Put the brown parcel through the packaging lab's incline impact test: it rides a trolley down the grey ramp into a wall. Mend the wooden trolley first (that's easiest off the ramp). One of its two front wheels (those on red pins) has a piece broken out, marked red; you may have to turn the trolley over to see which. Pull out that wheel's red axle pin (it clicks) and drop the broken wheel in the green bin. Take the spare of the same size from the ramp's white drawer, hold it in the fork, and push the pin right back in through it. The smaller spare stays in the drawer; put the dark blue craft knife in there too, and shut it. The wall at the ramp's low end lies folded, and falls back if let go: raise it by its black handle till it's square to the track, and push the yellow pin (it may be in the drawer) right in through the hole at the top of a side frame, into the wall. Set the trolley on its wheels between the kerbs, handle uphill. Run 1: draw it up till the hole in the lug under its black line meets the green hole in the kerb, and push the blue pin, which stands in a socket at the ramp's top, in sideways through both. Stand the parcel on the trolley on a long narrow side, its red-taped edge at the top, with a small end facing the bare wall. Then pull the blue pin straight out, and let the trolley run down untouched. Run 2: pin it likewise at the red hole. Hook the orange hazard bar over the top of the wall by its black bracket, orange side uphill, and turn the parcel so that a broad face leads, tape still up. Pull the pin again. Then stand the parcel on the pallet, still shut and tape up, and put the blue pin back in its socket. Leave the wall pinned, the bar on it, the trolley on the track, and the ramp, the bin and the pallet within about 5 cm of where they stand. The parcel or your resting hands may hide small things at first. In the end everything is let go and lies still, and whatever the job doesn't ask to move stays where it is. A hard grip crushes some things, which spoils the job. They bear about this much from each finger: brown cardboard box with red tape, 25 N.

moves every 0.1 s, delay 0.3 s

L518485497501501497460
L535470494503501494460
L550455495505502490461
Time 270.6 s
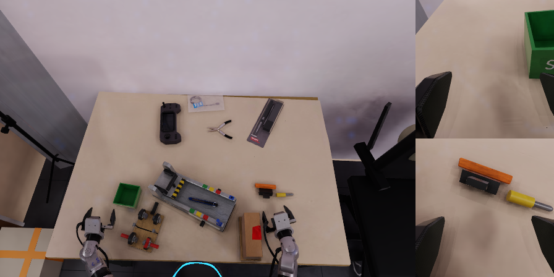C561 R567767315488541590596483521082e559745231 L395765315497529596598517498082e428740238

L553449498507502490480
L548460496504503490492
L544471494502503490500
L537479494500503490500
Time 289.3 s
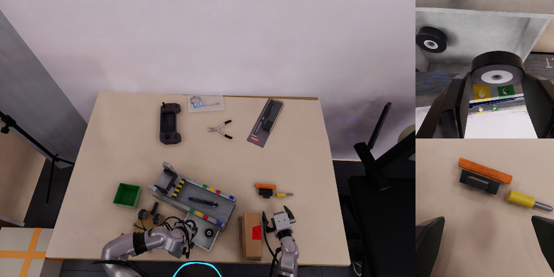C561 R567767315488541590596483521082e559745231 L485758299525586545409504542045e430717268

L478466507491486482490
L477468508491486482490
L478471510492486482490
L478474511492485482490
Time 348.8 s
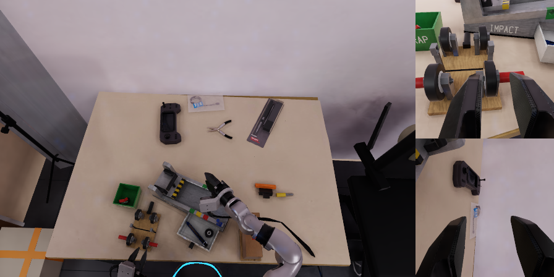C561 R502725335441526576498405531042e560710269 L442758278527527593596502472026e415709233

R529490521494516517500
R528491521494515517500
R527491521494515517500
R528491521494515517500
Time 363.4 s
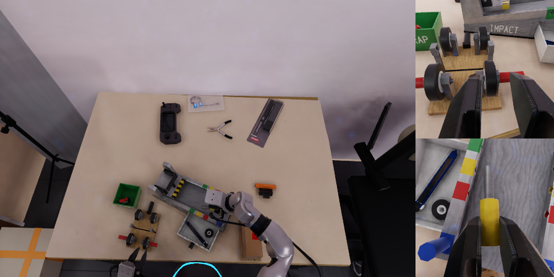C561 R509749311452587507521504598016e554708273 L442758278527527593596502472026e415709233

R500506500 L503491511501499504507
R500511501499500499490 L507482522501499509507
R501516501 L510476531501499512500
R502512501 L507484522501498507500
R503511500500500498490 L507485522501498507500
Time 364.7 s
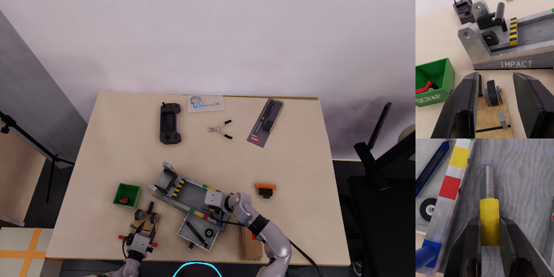C561 R510756312453588507522504598016e553711274 L449743299519532593592526472032e418694241

R501503499499500499514 L509499532491504496500
R501503498499501499512 L511502535489506493500
R501502499499501499509 L508501531491505493500
L506503531490505493500
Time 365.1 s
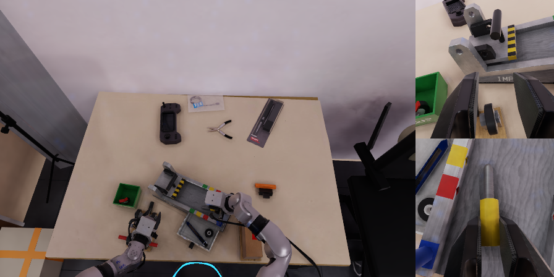C561 R510756312453588507522504598016e553712274 L454742309523540589592522467032e417698242

L507503534490506492500
L507500531492504493500
R504490500502499500500 L499500516495501498500
R507479501505497499500 L497497506
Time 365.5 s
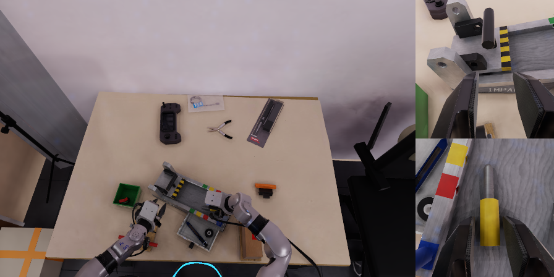C561 R510757312453588507522504598027e553711274 L459745319534548581590509457032e417707247

R501476504511493498500 L500491505
R491480507517489497500 L501489506503500498500
R486485510520488496500 L502488506503500498500
R486485512522487495500 L502488506503500498500
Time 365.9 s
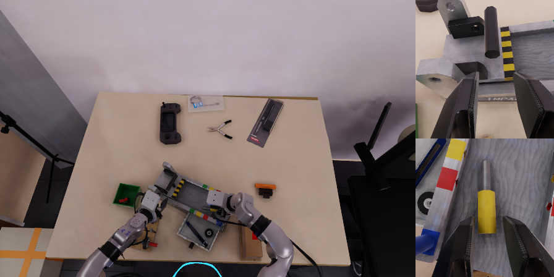C561 R512753312455589509521501598027e555710273 L459748324536554576589503455032e419712252

R486485512522487495500 L502489505503500498500
R485485511522487495500 L501492503
R484485511522487496500 L501495502
R484485512522487496500 L501497501
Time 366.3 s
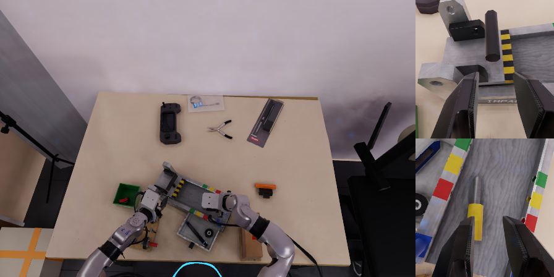C561 R508749315458588522508480598027e555707273 L459747325537553576589502455032e419712252

R484485512522487495500
R484484511522487495500
R484484511522486495500
R484484511522486496500
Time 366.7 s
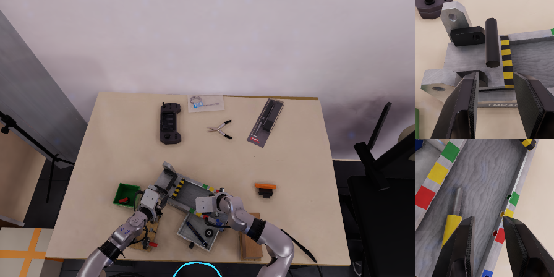C561 R504745319459584536493457590027e554706274 L459746325537552577589502455032e419712252

R483484511523486496500
R483484510523487495500
R483483510522487495500
R484483510522487495500
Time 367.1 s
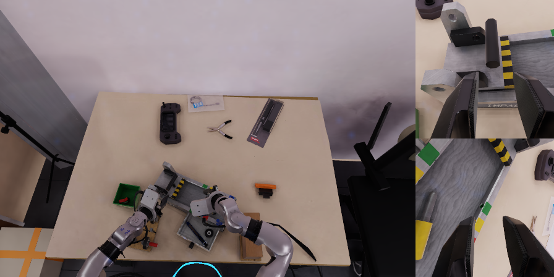C561 R500740324458576550477438575027e553705274 L459746325537552577589502455032e419712252

R484484510522487495500e497503502
R484484510522487495500e496503502
R484483511523487496500
R486483512522487495500
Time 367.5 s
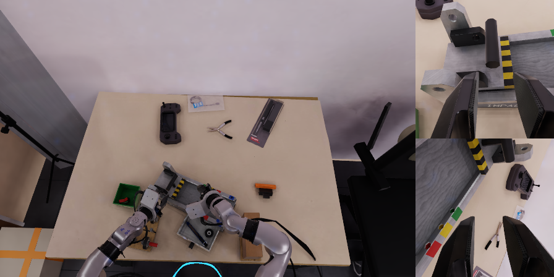C561 R495736327455566560463425554027e551704275 L459746325537552577589502455032e419712252

R485483511522487495500
R484483510522487495500
R485484510522487495500
R485484509522487495500
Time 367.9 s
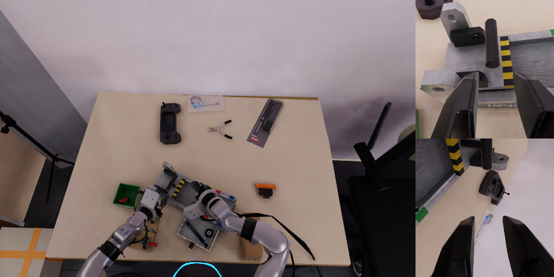C561 R489731331448553567452417528027e550705276 L459746325537552577589502455032e419712252

R485484509522487495500
R484484509522488495500
R485484509521488494500
R487485509521488494500
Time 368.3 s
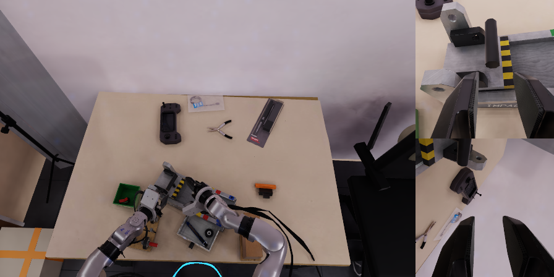C561 R484726334441539571445417500027e548704277 L459746325537552577589502455032e419712252

R490488507519487493500
R491490505517487492500
R494492503515487490500
R496494502513487489500
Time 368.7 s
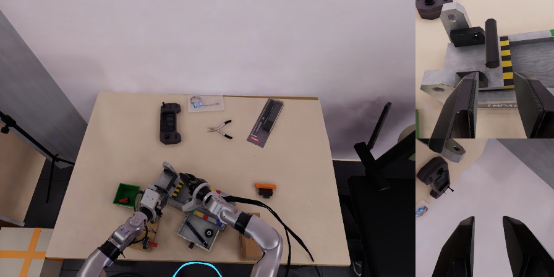C561 R479722337433526569442424473027e545703278 L459746325538552577589502455032e419712252

R500498500510487488500
R502500499508487487500
R505503496506487486500
R507505496504487485500
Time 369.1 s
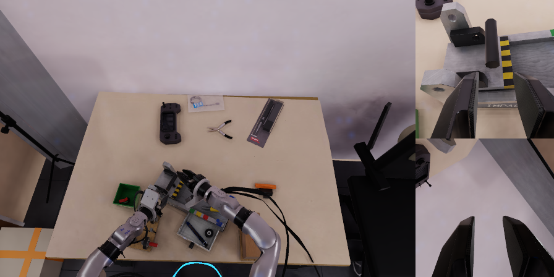C561 R477719338425523562440437451027e543701278 L459746325538552577589502455032e419712252

R510508493501487483500
R515509494500488482500
R517512490498488480500
R519514490497489479500
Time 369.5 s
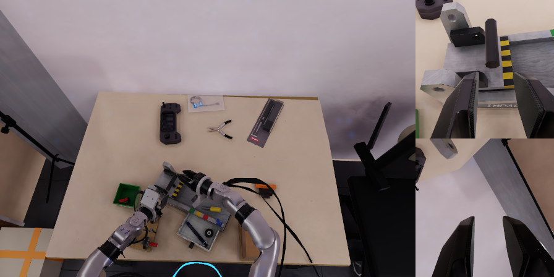C561 R477720337420531551440450437027e541697278 L459746325538552577589502455032e419712252

R520515489497489478500
R520515490497489478500
R522515491497490478500
R523514491497490478500
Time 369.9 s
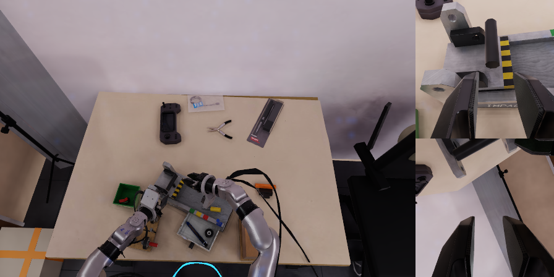C561 R481723333422549538441462429027e539693278 L459746325538552577589502455032e419712252

R524514491497491478500
R524513491497491478500
R525513492497491478500
R526512493498491478500
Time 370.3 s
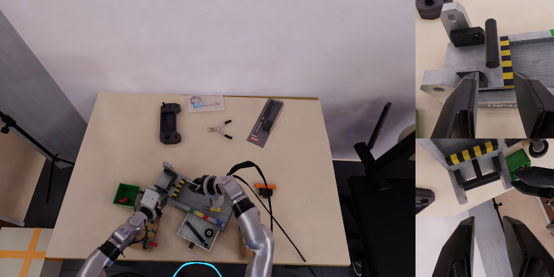C561 R486727328431568524445472421027e534689277 L459746325538552577589502455032e419712252

R526512494499491478500
R526511494499491478500
R526510493499490477500
R526509494499490477500
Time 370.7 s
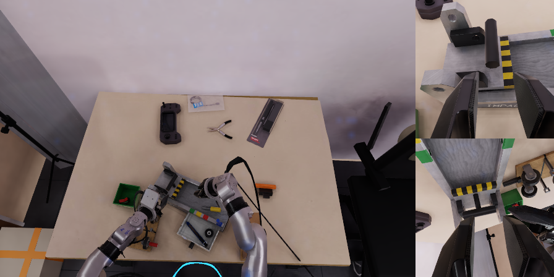C561 R491732323446584511452480414027e529688277 L459746325538552577589502455032e419712252

R526509494500490477500
R526509495500491478500
R520505498501495485500
R518505499500495486500
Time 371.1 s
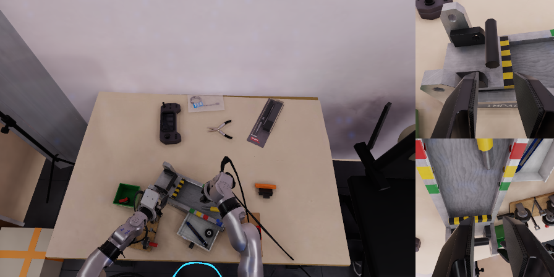C561 R496737319467594500462487409026e525687277 L459746325538552577589502455032e419712252

R518504499500495486500
R519504499501494485500
R515500502502497489500
R513500501502498491500
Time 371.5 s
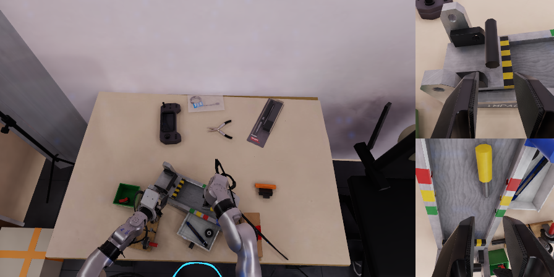C561 R500740315483598494470490405026e523687276 L459746325538552577589502455032e419712252

R512500502502498491500
R514501502502497490500
R515501502502497489500
R514501501502497490500
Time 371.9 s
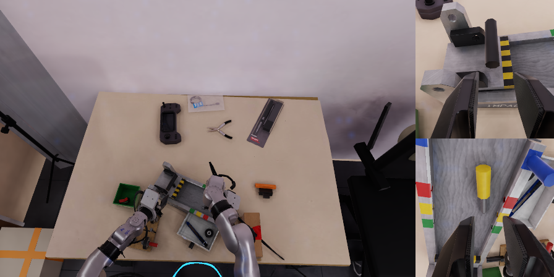C561 R503742313494600492475491404026e521687276 L459746325538552577589502455032e419712252

R512499502502499492500
R510498504503500494500
R508497506503501496500
R507496506503502497500
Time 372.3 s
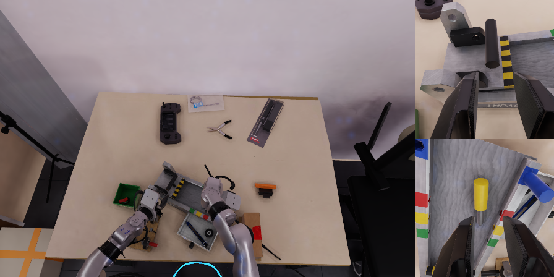C561 R505744312503600491480492402026e520687276 L459746325538552577589502455032e419712252

R507496507503502497500
R507496507503502497500
R506497505503501498500
R504498503
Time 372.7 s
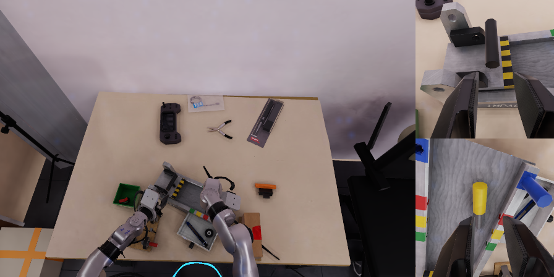C561 R506744311506599491481492402026e520687276 L459746325538552577589502455032e419712252

R502499501
hold
hold
R500514500500502500500 L504506512
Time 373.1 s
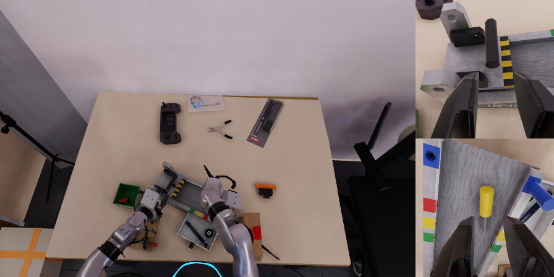C561 R507743313508599493480495402026e520687276 L459746325538552577589502455032e419713253

R500529499 L509512523500499499500
R500532497 L507517524
R499527495 L502519517498498503500
R498518496 L499513510499499503500
R498514496 L501510507
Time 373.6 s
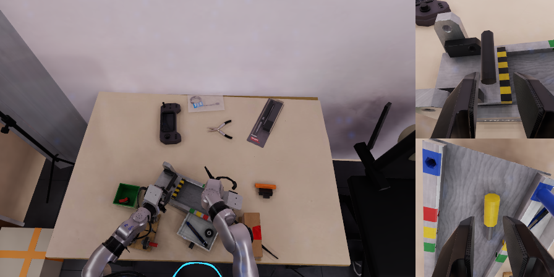C561 R508749314509599494479496402026e520689277 L463746330539549577589500455032e421716256

R498508497 L500506503
R498505497 L501504502
R498504496498501501474 L500502500500500501468
R498503496498501501474 L501501500500500501468
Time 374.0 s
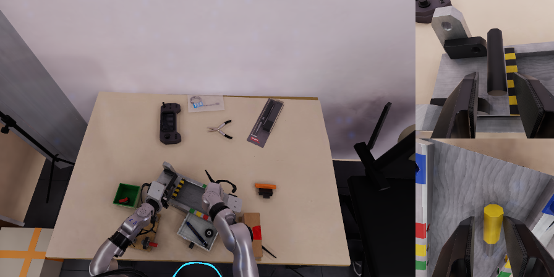C561 R508754313509599495479497402026e520692278 L463750334537551578590501456032e424719260

R498503496498501501485 L501501500500501500481
R498503497498501501485 L501501500500501500485
R498503497498500501485 L501501500500501500485
R498503498 L500501500500500501485
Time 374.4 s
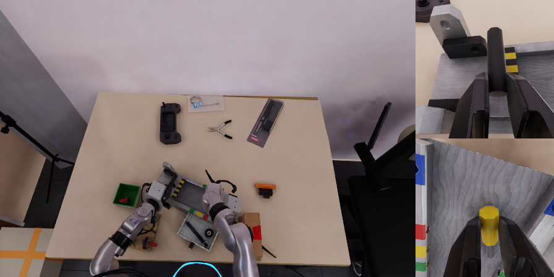C561 R508755313509599495478497402016e520692278 L464751334537551577590501456017e424719260

R498488498 L496495502498500497490
R498472498 L492489504497500493490
R500473499 L492489504497500493490
R498477501501505502490 L487487507497499493490
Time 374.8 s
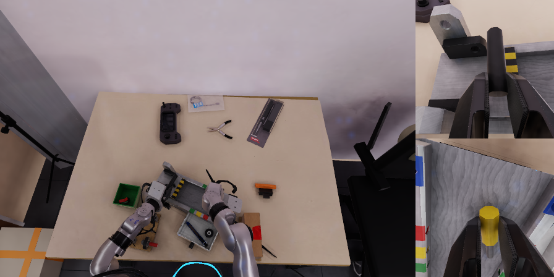C561 R508755313508599493477495403016e520692278 L464751334538551577590501456017e424719260

R494481499500509505490 L484486508496499492490
R487484500500514509490 L480486510496499489490
R482489499500516513490 L478487511496498489490
R480494499500518514490 L476491512496497489490
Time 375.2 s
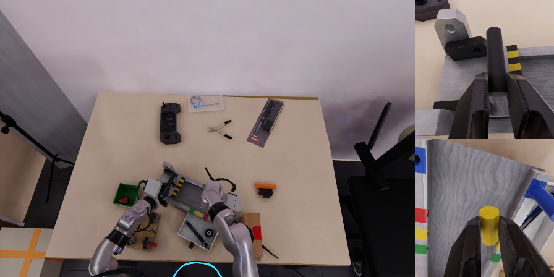C561 R507748312506599492476493403016e520688276 L462748335543552574588491454017e424717261

R478496497500519514490 L474494512496497490490
R478497497499519514490 L474499512495497489490
R478496497499520515490 L476504512495498490490
R478496498499519515490 L478508510494499490490
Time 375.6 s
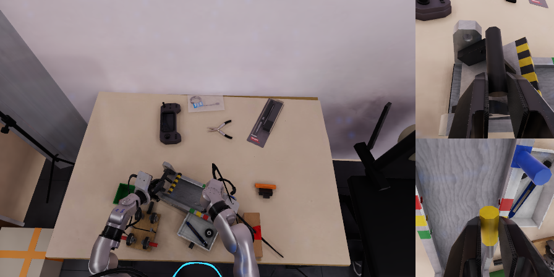C561 R501745312491599492461489409016e521687276 L456744338551550570586476455017e425715263

R477496496499519515490 L480511509495499490490
R476497494498518515490 L488509505496500493490
R475496494497518516490 L494507502498500497490
R473495494497517516490 L499504500
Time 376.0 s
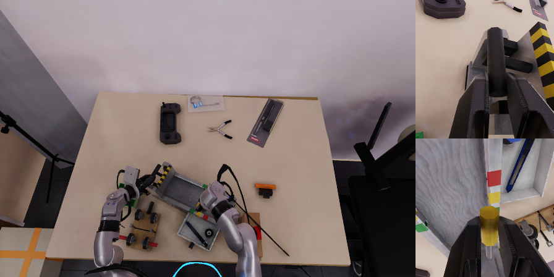C561 R495744312474597497443482420016e523687277 L447745343554549568584463459017e428714267

R473494494498517516490 L501502500
R472493494499517516490 L501502500
R471493494499517517490 L501502500
R470493494499517517490 L502502500
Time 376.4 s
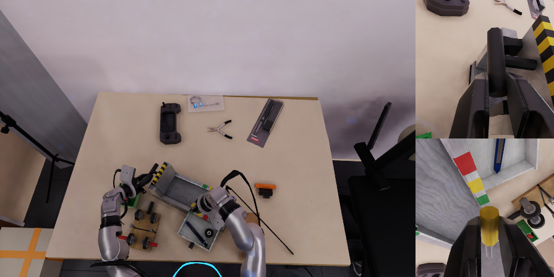C561 R489745311460592503429471435016e529688277 L445746344557547568582459460017e431714271

R471492495499517517490 L502502500
R471492495499518517490 L502501500
R472491495499518517490 L502501500
R472490496499518517490 L502501499
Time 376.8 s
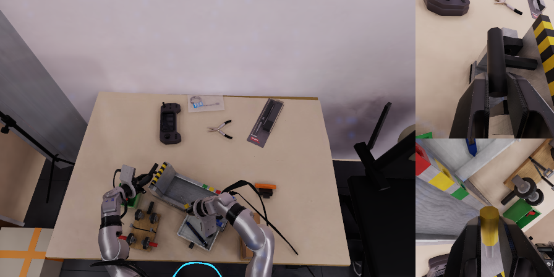C561 R482745310447584512423459451016e536689277 L445746344557547568582459460017e432714271

R472489496499518517490e507515503 L502502499
R473489497500518518490e504517504 L502501500
R472487497501518518490 L502501500
R472485498501518517490 L501502500
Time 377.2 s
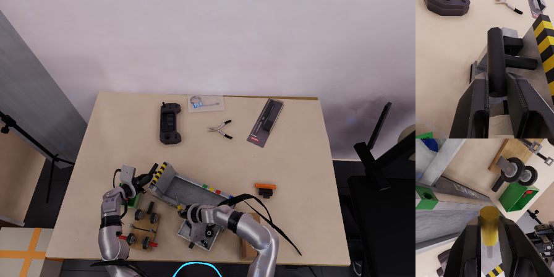C561 R475745308439575524422446469016e539692278 L445746344556548568582459460017e432714271

R472487497500517517490 L502501500
R471489499499517518490 L502501500
R469490501499516519490 L501501500
R464492504498515520490
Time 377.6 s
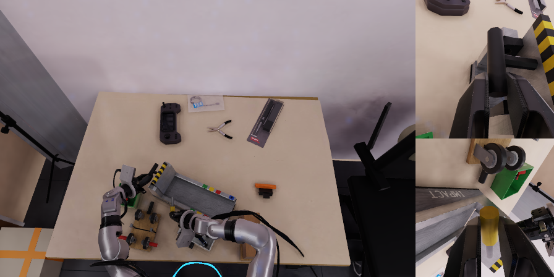C561 R468745307434565537427433486016e538699279 L445746344556548568582459460017e432714271

R461493506498514521490 L501501500
R459495511497512521490 L501501500
R461495513497511520490 L502501500
R468494512498508517490
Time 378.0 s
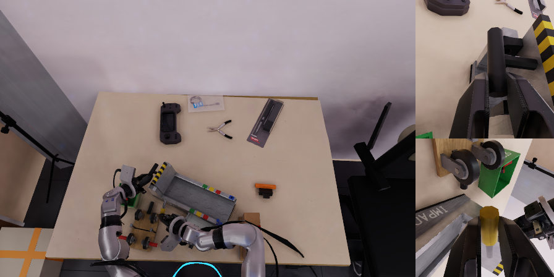C561 R457747306430554547439421500016e530707280 L445746344556548568582459460017e432714271

R474494511498506514490
R478495509498505512490 L502501499
R479496507498504511490
R482496506498503510490
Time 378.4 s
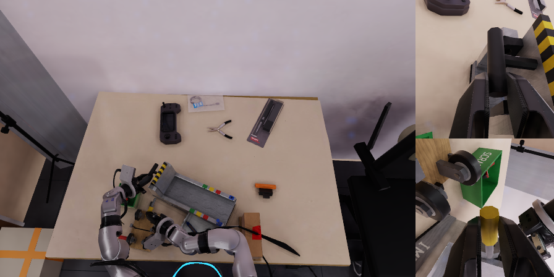C561 R445750309427543554455411510016e519717277 L445746344556548567582459460017e432714271

R485495504498502509490
R490494502499501506490
R494494503499500505490
R496494503499499504490
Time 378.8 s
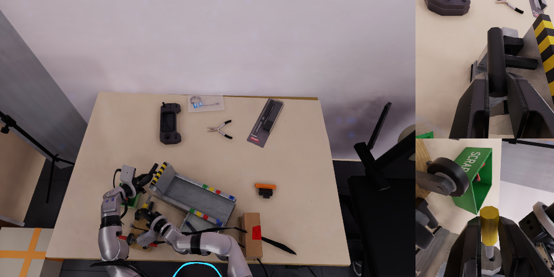C561 R440751312427537557465407514016e513721274 L445746344556548568583460460017e431714271

R497494505499500504490
R497495505499500504490
R497495506499500504490
R496495502499499503490
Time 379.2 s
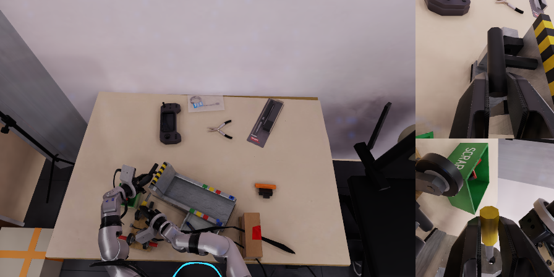C561 R439751314427534559468407514016e512722273 L445746344556548568583460460017e431714271

R496495498499499503490
R496494497
R496494497500499503490
R495494496500498503490
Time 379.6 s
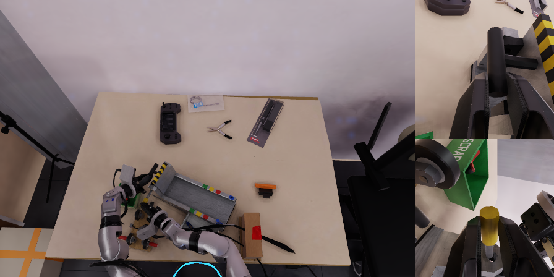C561 R440751317427534560469406515016e511722273 L445746344556548568583460460017e431714271

R495494496500498503490
R496496496
R498497497
hold
hold
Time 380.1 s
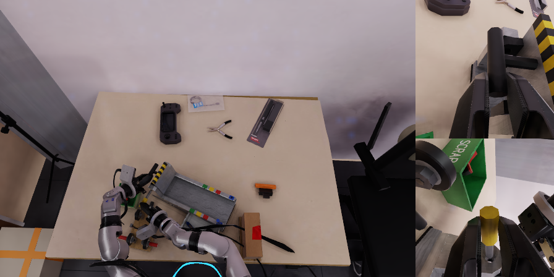C561 R439750317426532559470406515016e511722273 L445746344556548568583460460017e431714271

hold
hold
R502499500497500501490 L503500499
R504497498495500502490 L504500499
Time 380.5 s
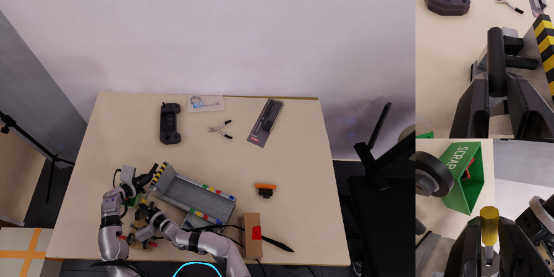C561 R438750316425532558471405515016e511722273 L445746344556548568583460460017e431714271

R503497498495500502490 L504500499
R501499498497500501490 L503500499
R501500502 L502501499
R502500504 L502501499
R503500506 L502501499
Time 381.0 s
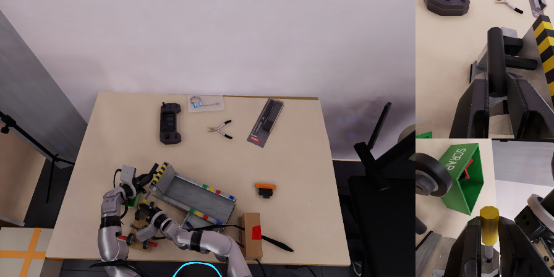C561 R439749315424532556473405518016e513722274 L445746344556548568583460460017e431714270

R504500507 L502501499
R504500508 L502501499
R504499509 L502501499
R503499507 L502501499
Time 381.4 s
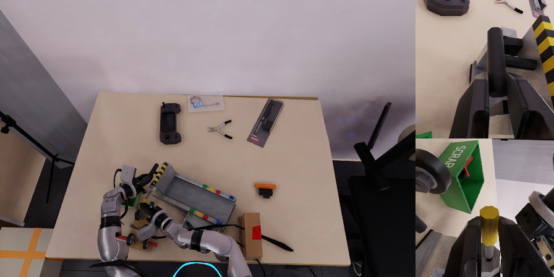C561 R440749316424533557473405519016e513722274 L445746344556548568583460460017e431714270

R504499508 L502501499
R505499509 L502501499
R505498510 L502501499
R505498511 L502501499
